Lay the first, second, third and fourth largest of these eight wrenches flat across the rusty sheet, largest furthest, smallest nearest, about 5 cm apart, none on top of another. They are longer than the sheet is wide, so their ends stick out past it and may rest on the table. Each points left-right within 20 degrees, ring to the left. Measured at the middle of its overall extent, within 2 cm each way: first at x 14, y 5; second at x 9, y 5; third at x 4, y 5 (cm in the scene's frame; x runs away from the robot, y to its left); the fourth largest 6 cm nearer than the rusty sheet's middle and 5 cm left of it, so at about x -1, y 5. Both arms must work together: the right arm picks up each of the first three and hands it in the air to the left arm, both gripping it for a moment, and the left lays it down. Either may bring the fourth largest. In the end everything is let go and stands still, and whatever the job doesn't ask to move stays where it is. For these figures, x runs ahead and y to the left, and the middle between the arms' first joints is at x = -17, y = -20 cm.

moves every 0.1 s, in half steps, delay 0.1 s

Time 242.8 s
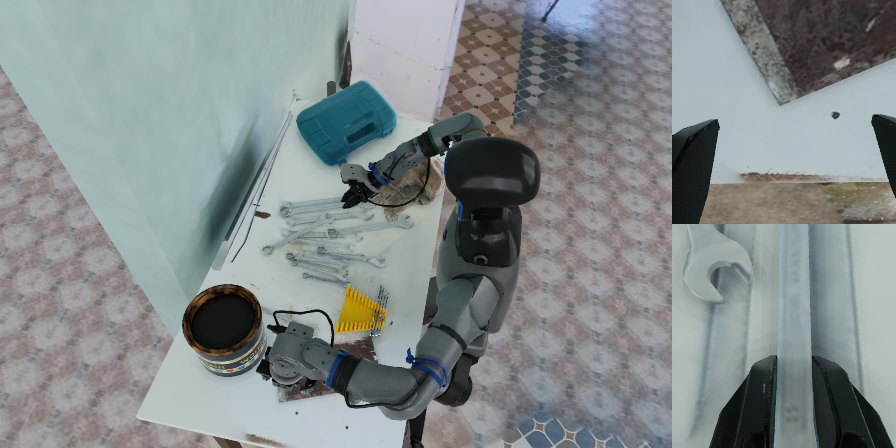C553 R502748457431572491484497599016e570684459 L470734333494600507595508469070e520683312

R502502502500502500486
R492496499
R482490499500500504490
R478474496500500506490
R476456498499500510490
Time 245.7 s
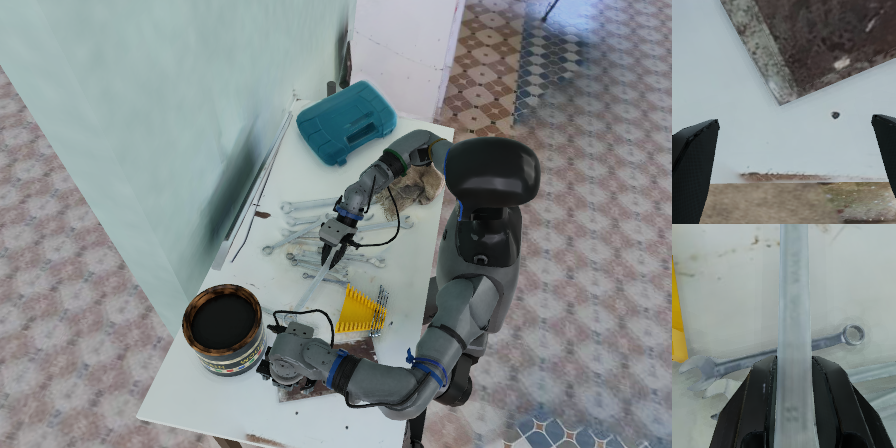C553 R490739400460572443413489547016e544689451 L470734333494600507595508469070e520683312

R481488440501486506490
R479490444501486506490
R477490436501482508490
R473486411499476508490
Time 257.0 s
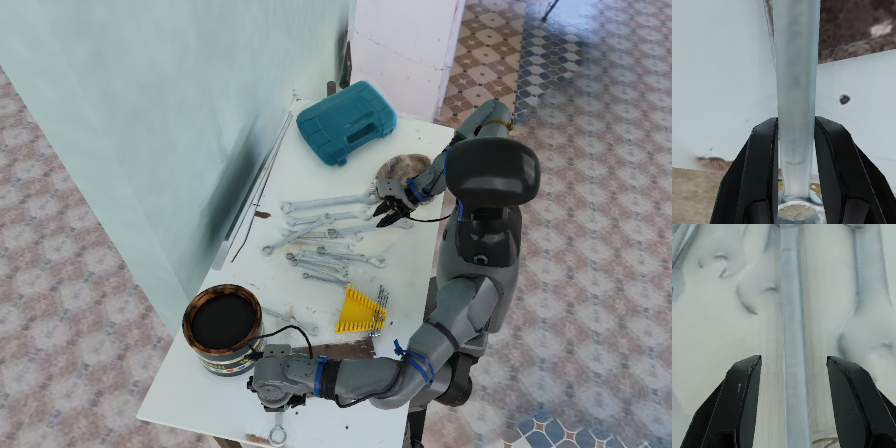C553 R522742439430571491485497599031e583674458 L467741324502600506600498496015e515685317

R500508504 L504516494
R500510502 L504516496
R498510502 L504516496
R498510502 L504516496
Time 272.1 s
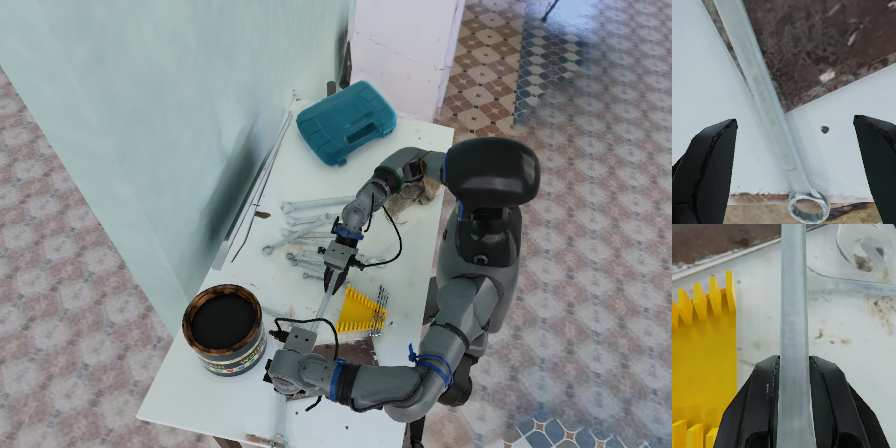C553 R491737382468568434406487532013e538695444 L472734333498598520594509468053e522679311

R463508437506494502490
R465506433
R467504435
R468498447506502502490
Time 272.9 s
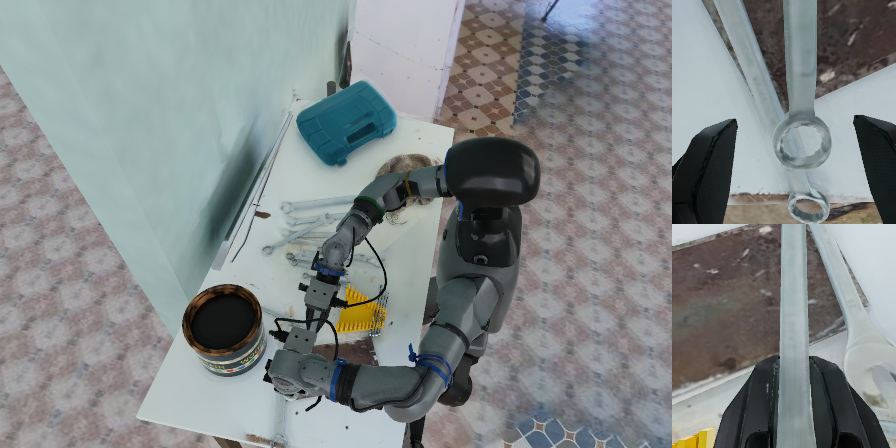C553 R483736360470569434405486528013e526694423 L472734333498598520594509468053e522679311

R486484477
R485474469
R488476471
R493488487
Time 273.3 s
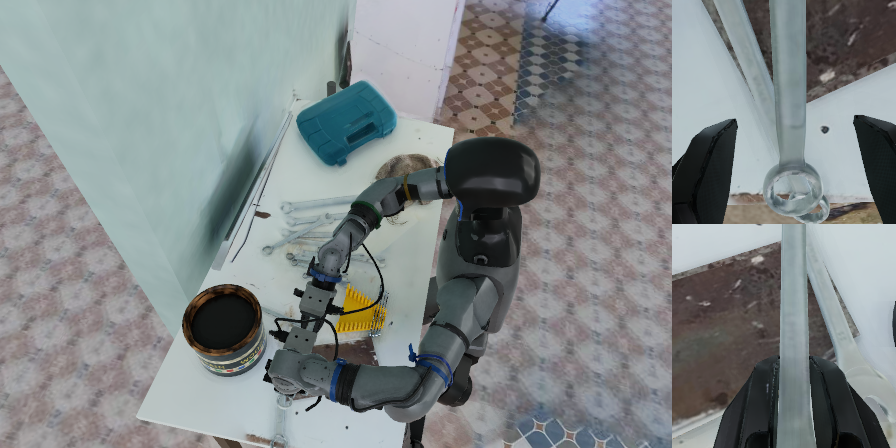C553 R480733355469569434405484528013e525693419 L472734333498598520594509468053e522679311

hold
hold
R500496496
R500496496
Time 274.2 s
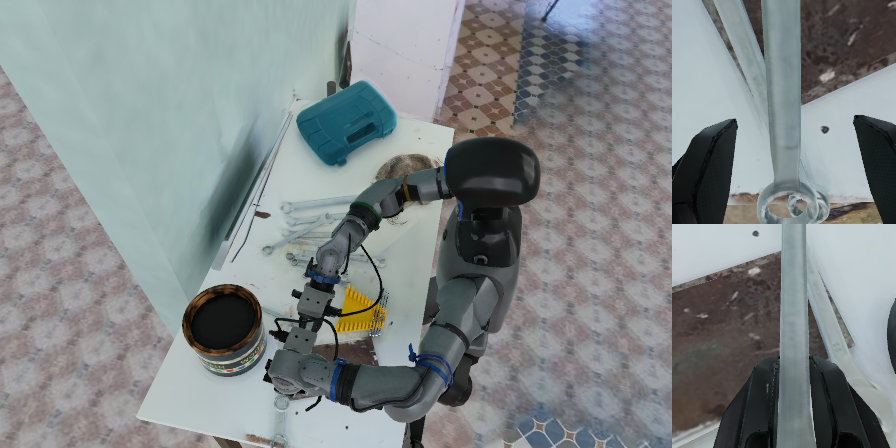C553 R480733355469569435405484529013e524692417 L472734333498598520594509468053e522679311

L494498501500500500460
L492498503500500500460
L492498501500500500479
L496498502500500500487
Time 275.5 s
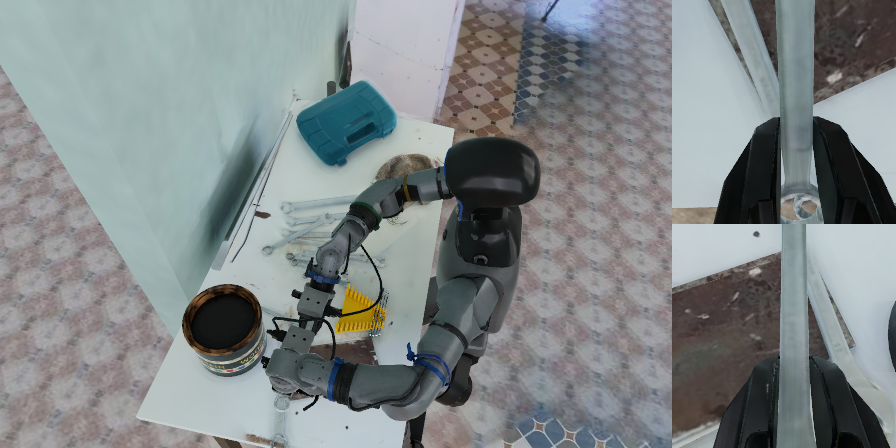C553 R480732354469569435405484528017e524692417 L471734334498598521594509468013e521680311

R502504504502500498530
R503510506502502496510
R504510504
R502506502
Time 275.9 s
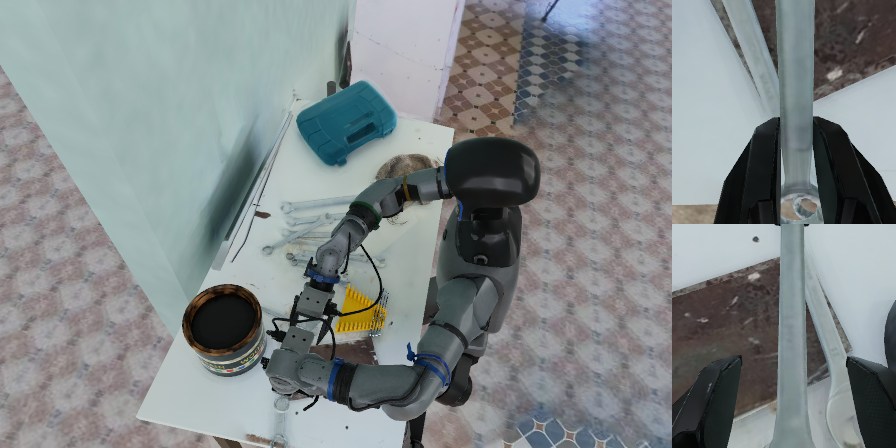C553 R479732354469569434405484528049e524691417 L471734333498598520594509468013e521680311

R502504502
hold
R505484512
R506464527
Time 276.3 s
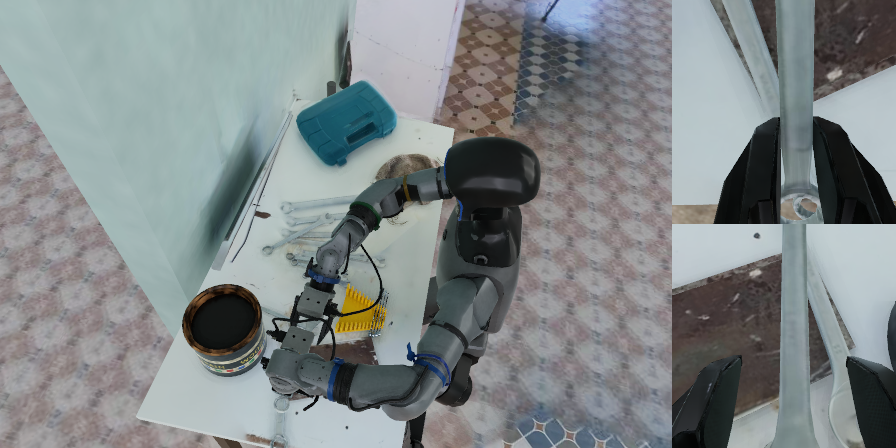C553 R480732355469569435405484528049e524691418 L471734333498598520594509468013e521680311

R506460551498504500500
R507464561494506500500
R506476551494506500500
R506486553494508500500
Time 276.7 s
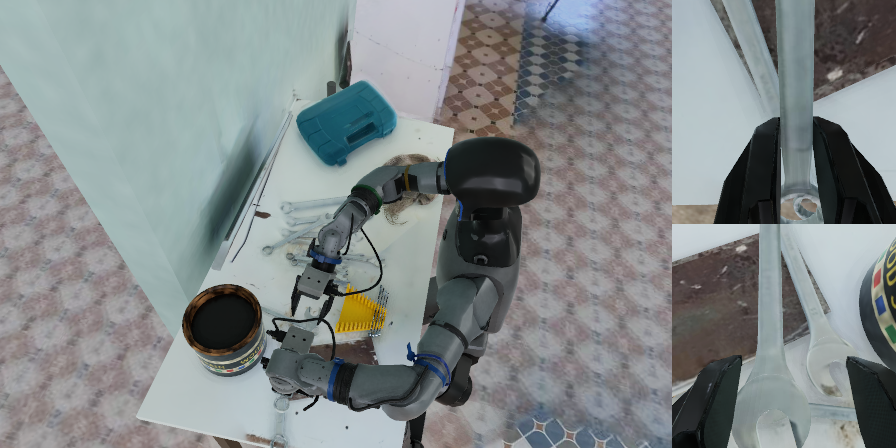C553 R480728365467570436406484532049e525690426 L471734334498598520594509468013e521680311

R503494558494512501500
R498498578492518501500
R500494546494512501500
R498492546492510501500
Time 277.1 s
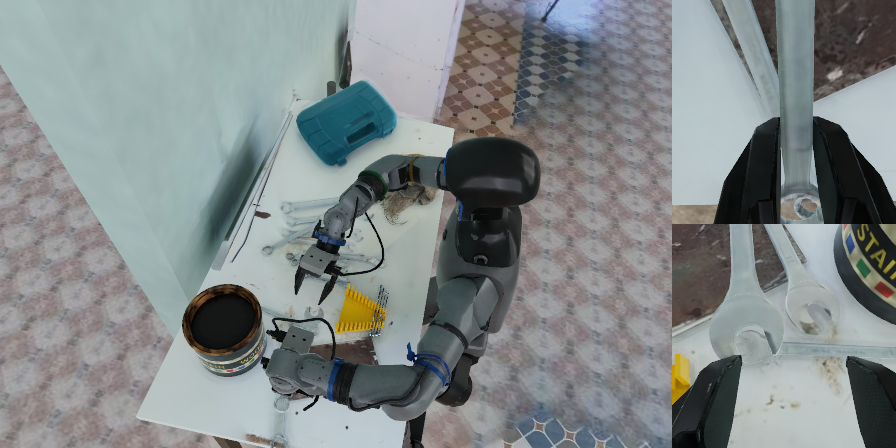C553 R481729377462569438409486540049e530691436 L471734334498598520594509468013e521680311

R498494554492512501500
R496498578492516501500
R496492548494510503500
R496492548492510503500
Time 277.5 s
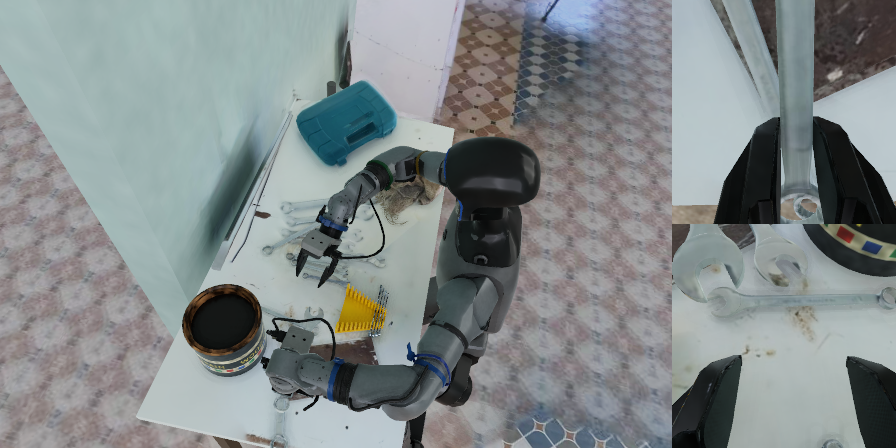C553 R480730389457568440413487548049e536692443 L471734334498598520594509468013e521680311

R495496556492512501500
R493500580492518501500
R494494550494512503500
R494494552492514503500
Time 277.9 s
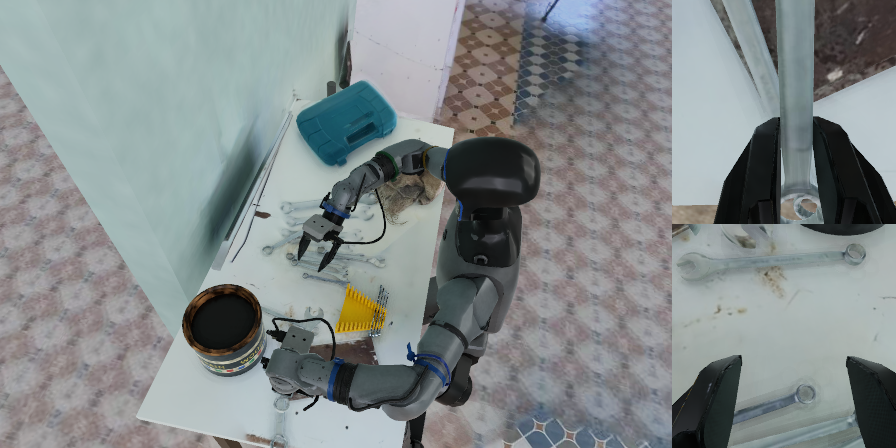C553 R481731400452566442417488555049e541692449 L471734334498598520594509468013e521680311

R493494562492518503500
R491498584490526501500
R491494555492518503500
R491494555492518503500
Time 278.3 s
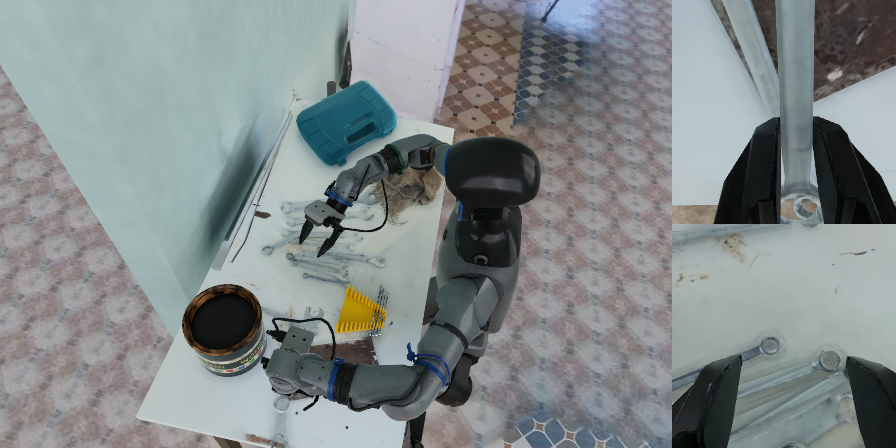C553 R481732411446564446424490564049e547691452 L471734334498598520594509468013e521680311

R491496565492520503500
R491498586492526501500
R491494559492520503500
R492492553494518503500
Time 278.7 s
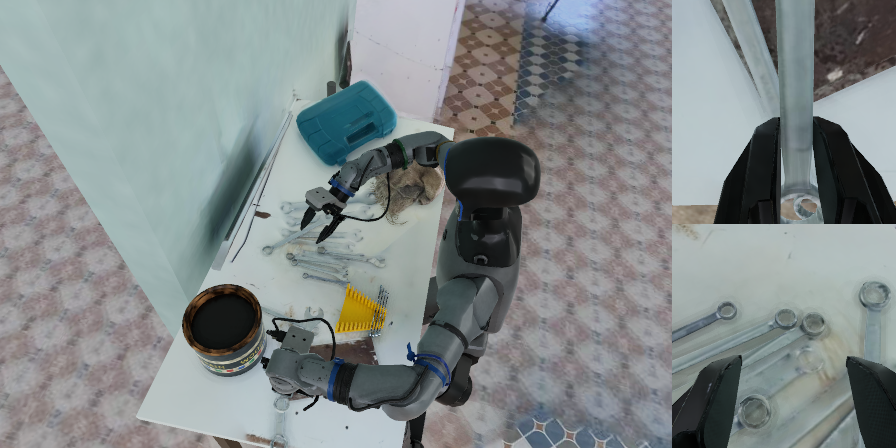C553 R480733422440563450432492573049e552691454 L471734334498598520594509468013e521680311

R492494549494516503500
R493496556494516501500
R494496546494514501500
R495494532496510502500
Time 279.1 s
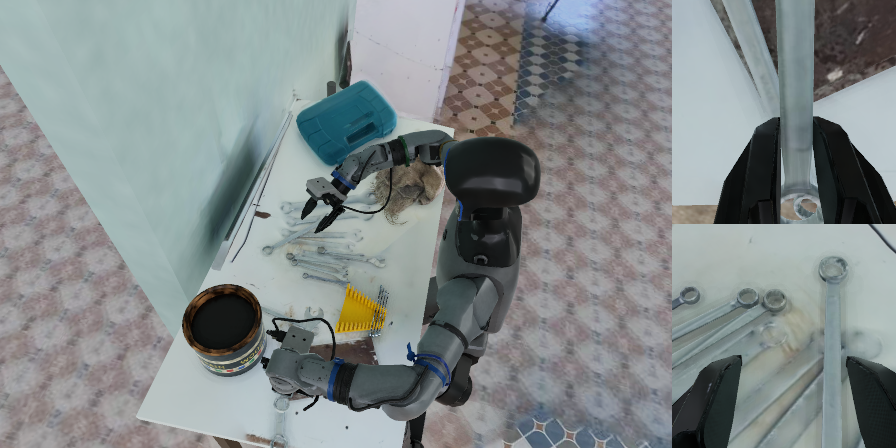C553 R480734430436561453438494578049e554691455 L471734334498598520594509468013e521680311

R496494528498510504500
R496494526498508504500
R496494528498508502500
R496494528498508502500
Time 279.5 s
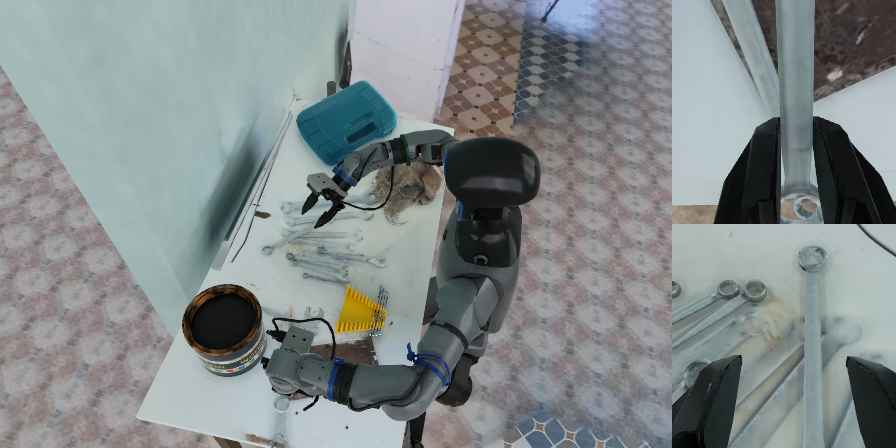C553 R480734433434560455441495581049e555691456 L471734334498598520594509468013e521680311

R496494526496508502500
R496494526496508502500
R496494524498508502500
R497494516498506502500
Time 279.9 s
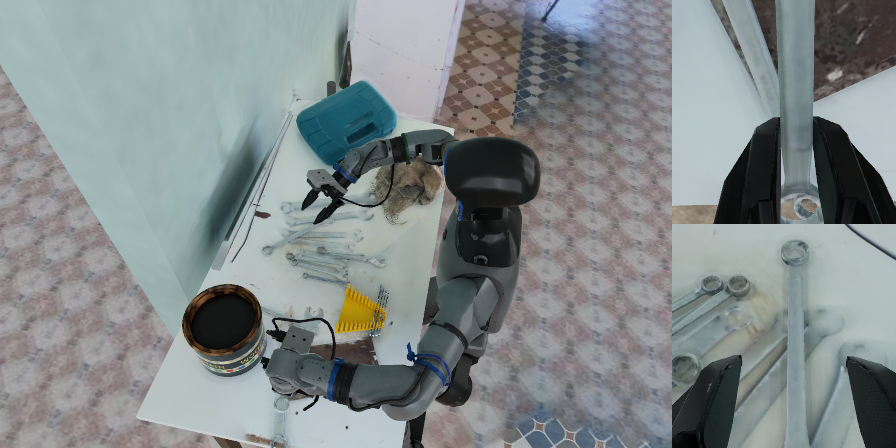C553 R480734437433560457444496582049e555691456 L471734334498598520594509468013e521680311

R497494512
R497494510
R497494508
R498494506
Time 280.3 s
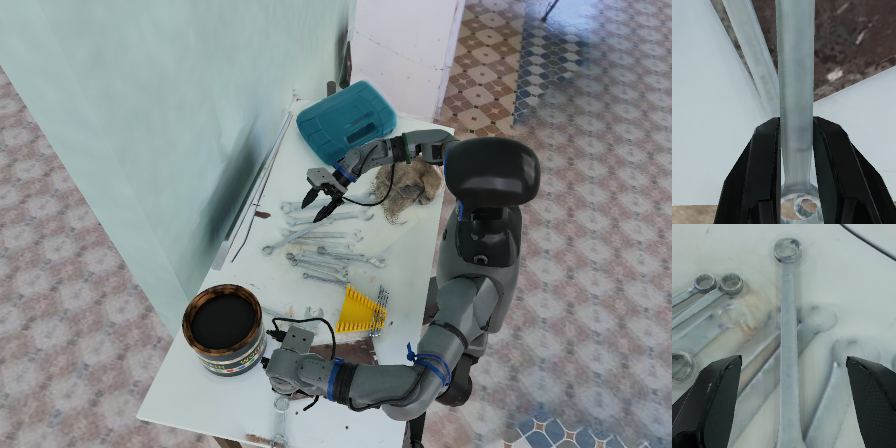C553 R479734438432560457445496583049e556691456 L471734334498598520594509468013e521680311

R500494506
R500494506
R500496504
hold
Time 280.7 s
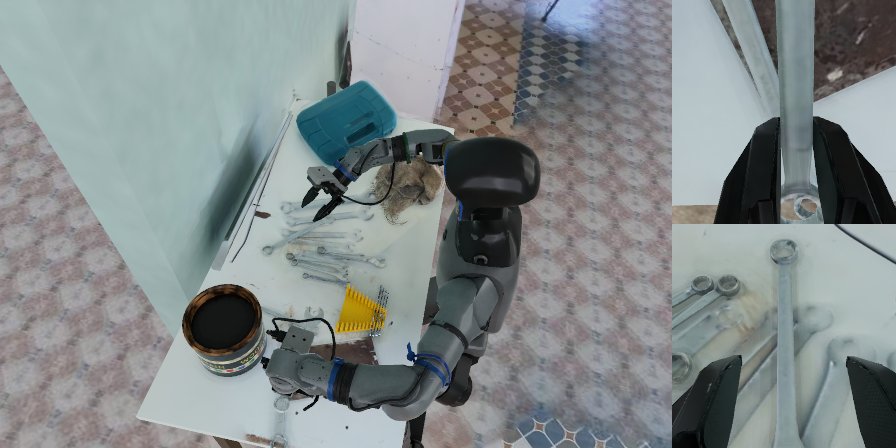C553 R479734438431559458445497584049e556691456 L471734334498598520594509468013e521680311

hold
hold
R500506500502500496480 L505506490498494496490
R498514498505500492480 L512512481499490494490
R500520498507500489487 L516516475497486492490
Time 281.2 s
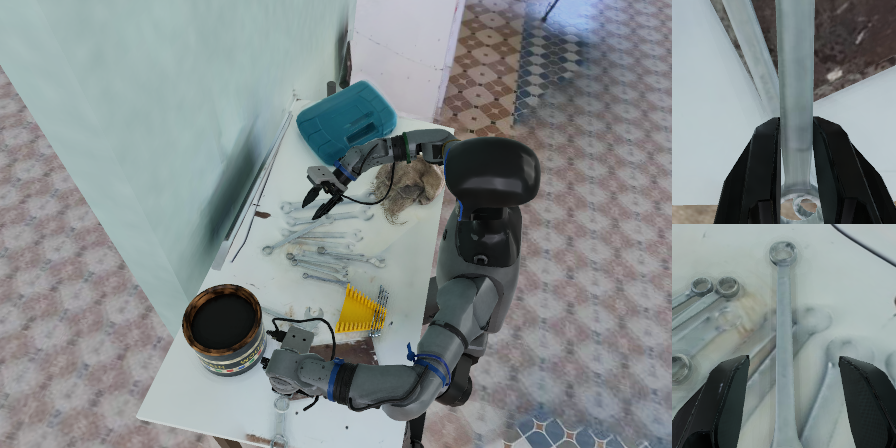C553 R479734439431560458446496584037e556691456 L471734333498598520595508469013e521680311

R500526496509500487500 L516518473497486490490
R502526496509500487500 L514518475499486490490
R500526498509500489500 L516520475499488490490
R502524498509500489500 L516518475497488490490
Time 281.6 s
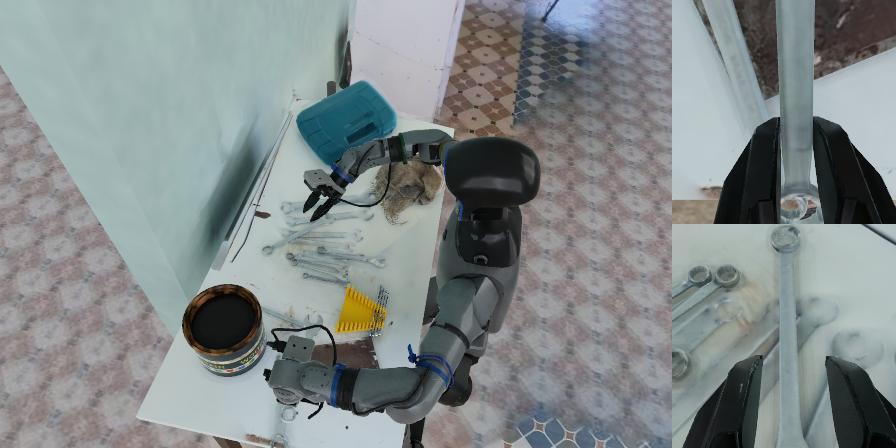C553 R479736438435565460446498584030e553691455 L474737329502598519597503476013e522680310

R500520500509500491500 L512514481497490492490
R500520498507500493500 L509514483499490494490
R500522500506500495500 L512516481499492494490
R500520498504500494500 L509518483498494496490
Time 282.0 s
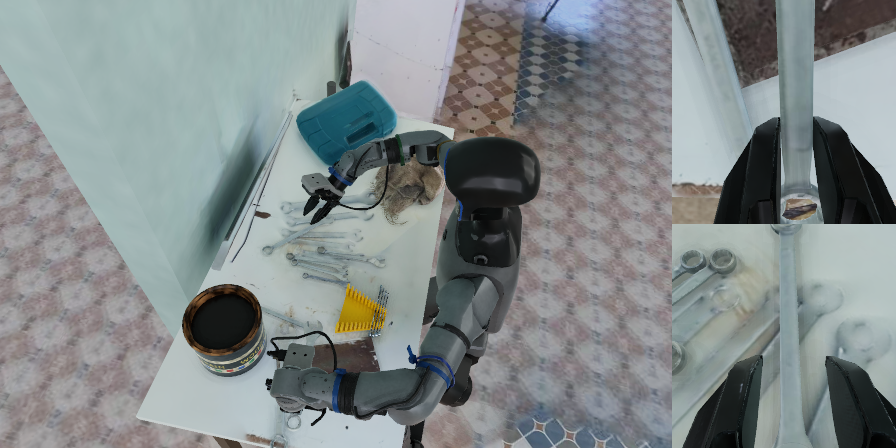C553 R479739438438569462446498584030e552691455 L476740326504598519598499481013e522680310

R500518500506500497500 L507516485
R500518500504500496500 L507514487498496498490
R500516498 L507514487498496496490
R500516498504498496500 L507512487498496496490
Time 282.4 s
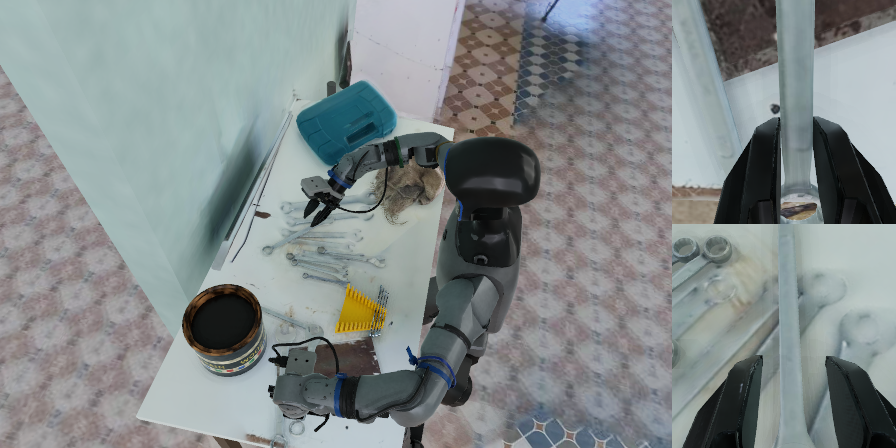C553 R480741438439570463447498585030e551692454 L477742324505598518599498483013e523681310

R500514498 L507512489
R500516498 L507512493
R498514498 L505512492
R500514498 L505512492
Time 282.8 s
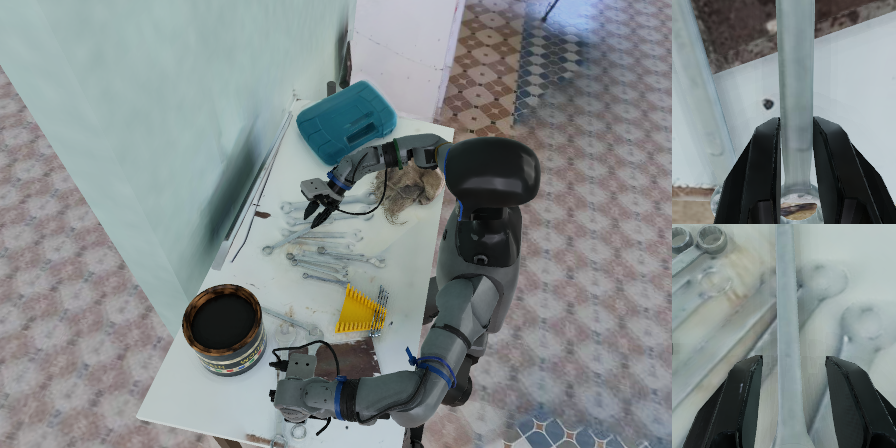C553 R479743438440571464447498585030e550693454 L477743323506598518599497484013e523681310

R500514498 L504514494
R502514496 L504514496
R502516496 L504514496
R502516498 L506514495
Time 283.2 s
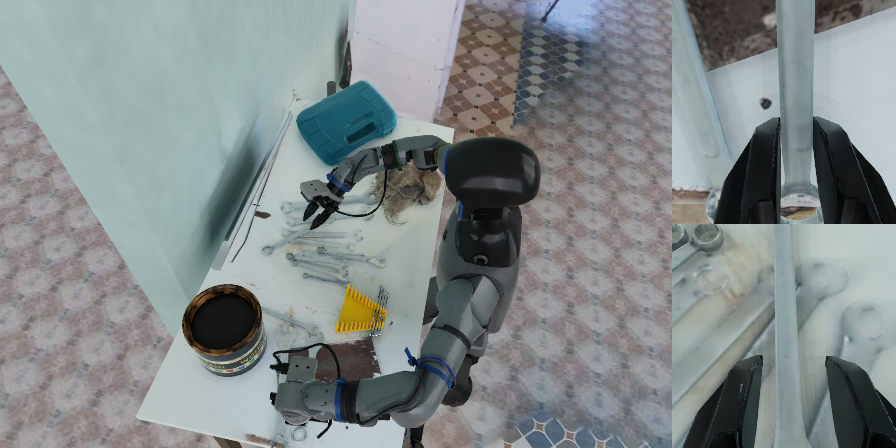C553 R479744438440571464447497585030e550693453 L478745322506598518599497484013e523682310

R502518498 L506514495
R502518498 L506514495
R502518496 L504512494
R502514496 L504510494
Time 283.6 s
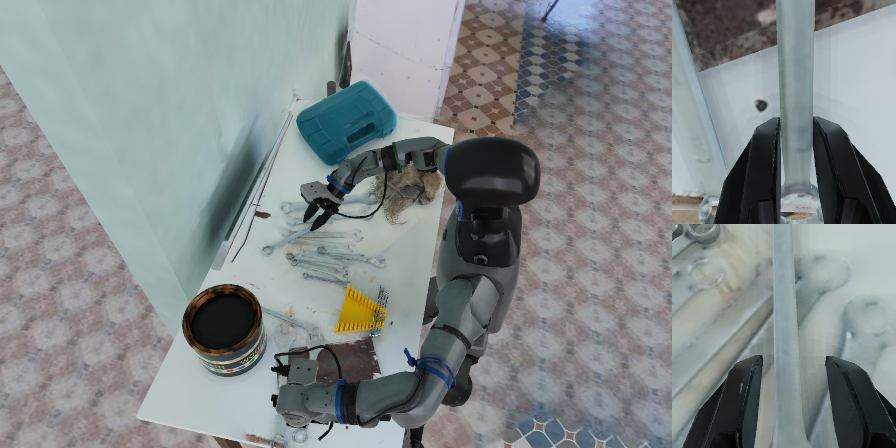C553 R479746438439571464447497585030e550694453 L478746322506598518599497484013e523682310

R502510496 L504508496
R502508496 L504506496
R504508496 L504506498
R502508496 L504506498
R502508496 L502504498
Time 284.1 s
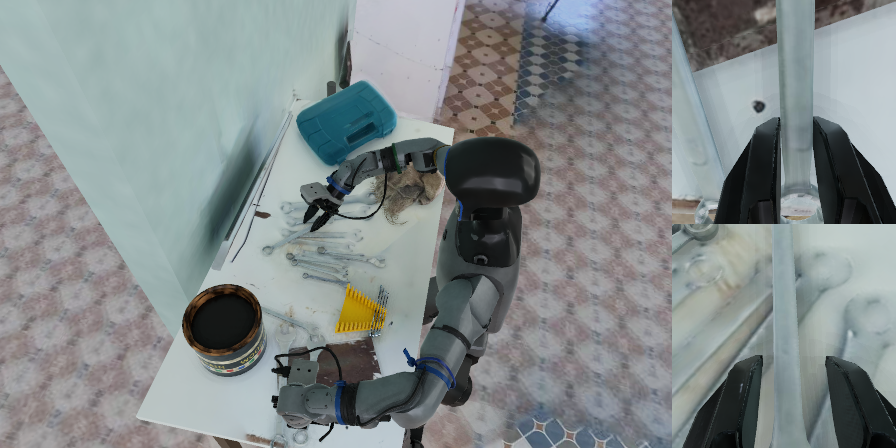C553 R479747438440571464447497585030e550695452 L478747322506598518599497484013e523682310

R502504498 L502502496
hold
hold
hold
R500500500500500500471 L500500498500498500533
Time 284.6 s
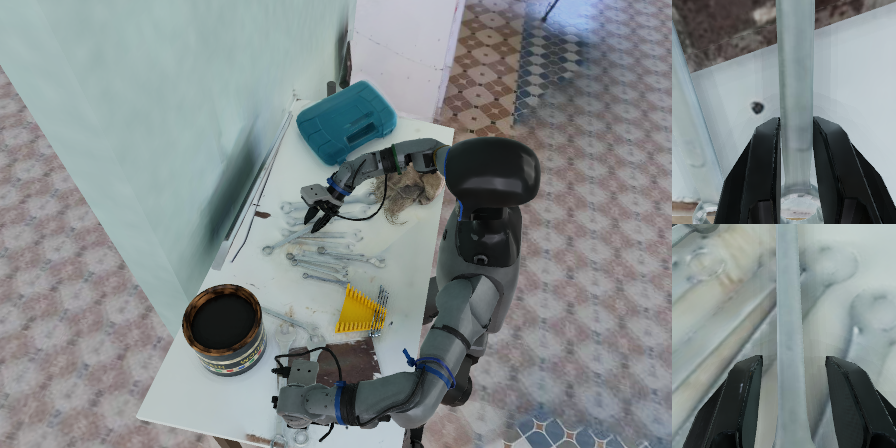C553 R479748438440572464446497584030e550695452 L478747322506598518599497484013e523683310

R500498500500500500471 L500498498500498500533
R500498500500500500484 L500494498500498500526
R500498500500500500489 L500490500500498500507
R498498502500500500489 L500486502
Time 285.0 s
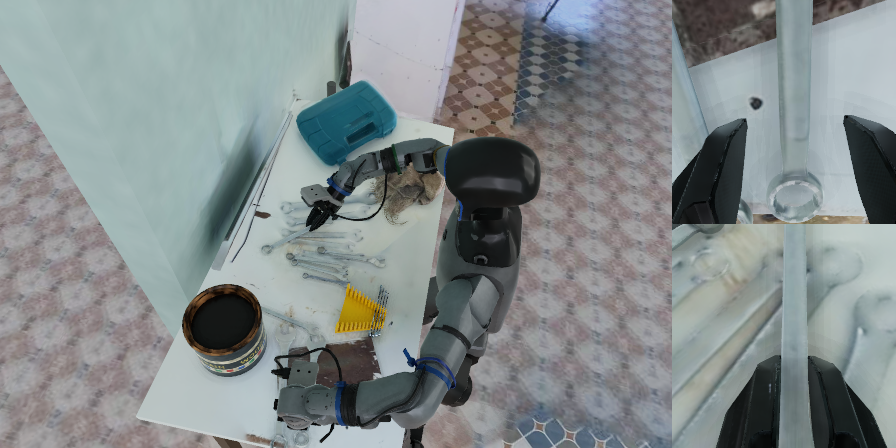C553 R480748438441572464446497584012e550695452 L478747321506598518599497486044e523682310

R498498502500500500489 L498480504
R498490502500502502490 L503478512504504502500
R498482502498502504490 L506476523506508504500
R498474498498500506490 L511476531507512507500
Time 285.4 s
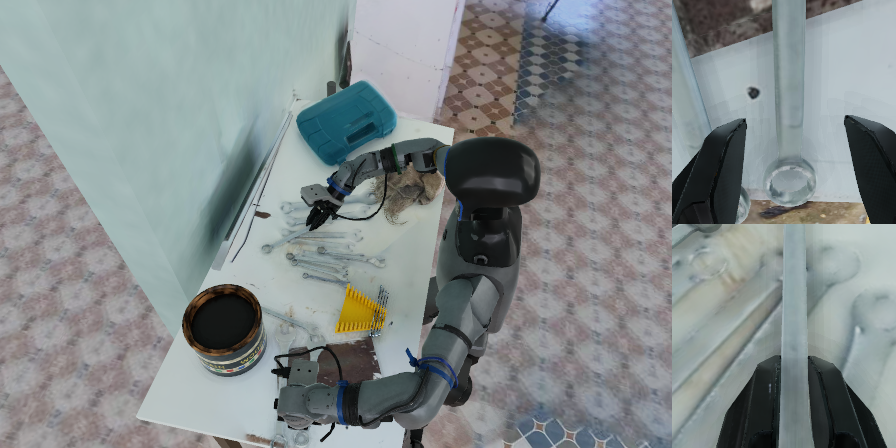C553 R480747438441572464446497584012e550694452 L479745321506598518599496485045e524681309

R496476498496500506490 L508482527507510507500
R496474496496500506490 L506480527507510507500
R496474498496500506490 L506480529507510507500
R496468498496500506490 L510476529509512509500
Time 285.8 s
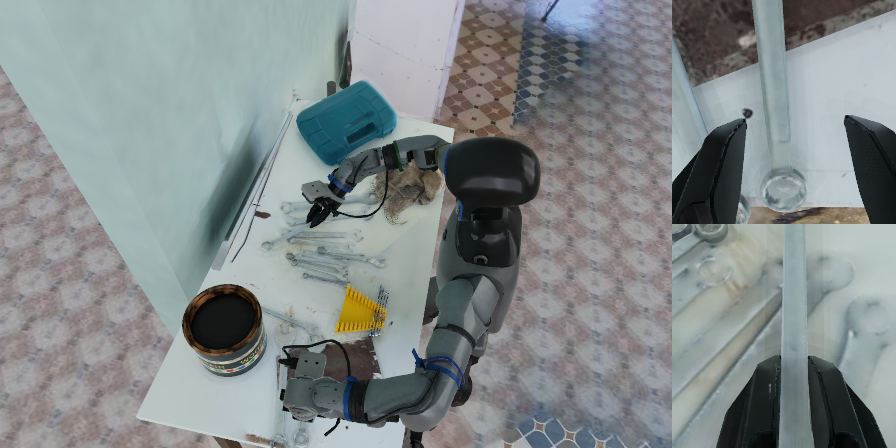C553 R480744438440571464445496584012e551693453 L481741324505598520598499480045e526678307

R496468498494502505490 L509474531509512509500
R496474498496502504490 L506480527507510507500
R494472496496500504490 L506480527507510507500
R496472498 L506476527509510507500
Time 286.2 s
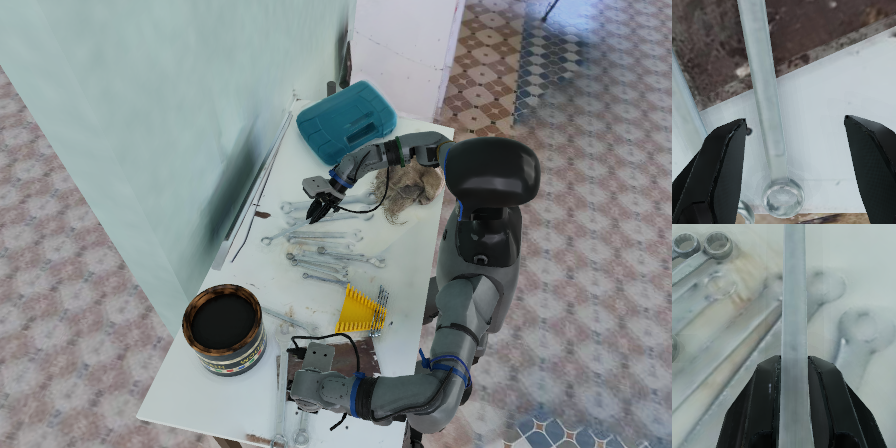C553 R480741438439570463446496584012e552691455 L483738328503597524597503474045e529676306

R494464498 L508470527509512509500
R494470496 L504476524507512507500
R494480496 L501486518506508504500
R494486496 L497492512504504502500
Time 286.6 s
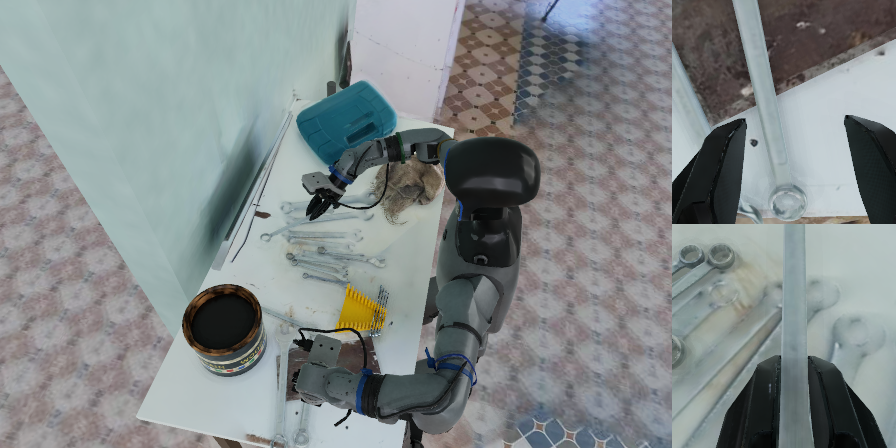C553 R480738438439570464446496584012e552690455 L485735331501596527595507469045e531674306

R494488498 L497494508
R494488498 L497496508
R494488500 L498496506
R494490500 L498496506
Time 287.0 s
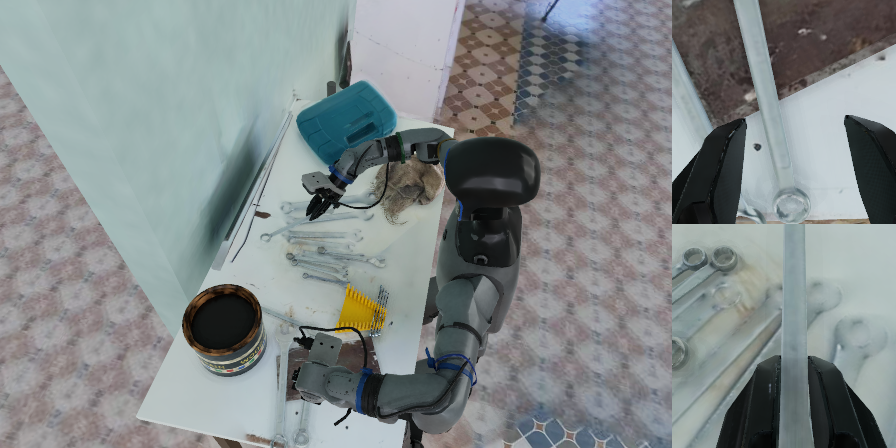C553 R480737438439570463446497584012e552690455 L484734332501596528595508469045e531674306

R496494500 L498498504
R496496500
hold
hold
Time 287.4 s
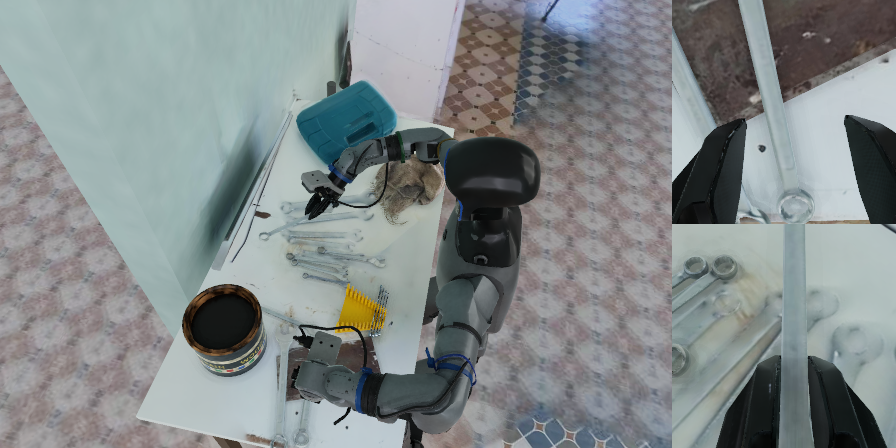C553 R479736438438569463446496584012e552689455 L484734333501596528594509468045e531674306

hold
hold
R508502479500494502490
R513502459502488502490
R524502432504478502490
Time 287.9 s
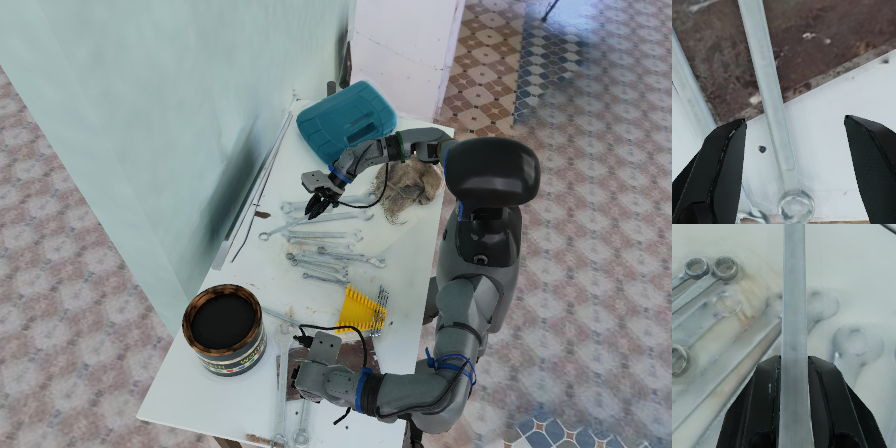C553 R480736436438569462444496583012e552689455 L484734333501596529594509468045e531674306

R528502424506476500490
R527508444504482498490
R527510442504482498490
R527508436504478500490
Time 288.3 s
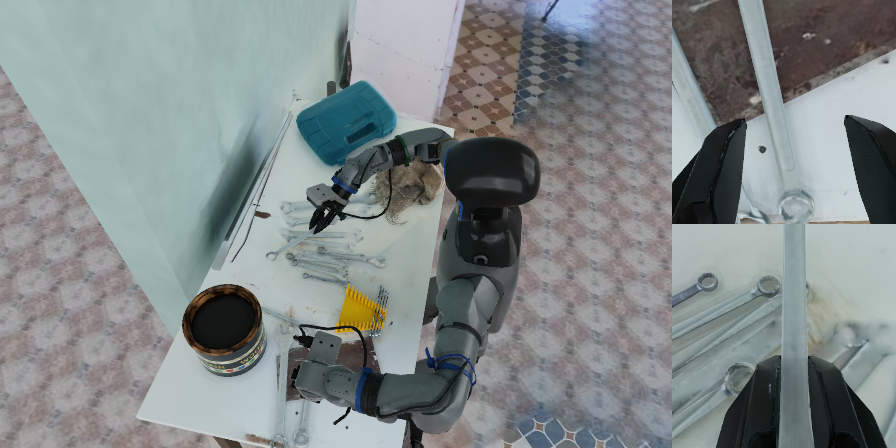C553 R482735425442568456435493576012e552690455 L484734333501596529594509468045e531674306

R533510422504474500490
R531508418506472500490
R529508416506472500490
R531508418508474501490
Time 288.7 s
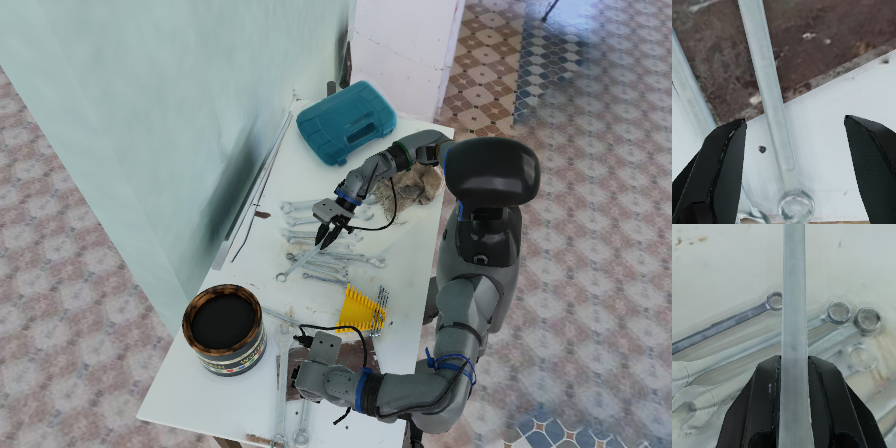C553 R487735412448568448425492566012e551691454 L484734333501596529594509468045e531674306

R531510420508474501490
R531510420508474503490
R527512420508474503490
R527512420508476503490
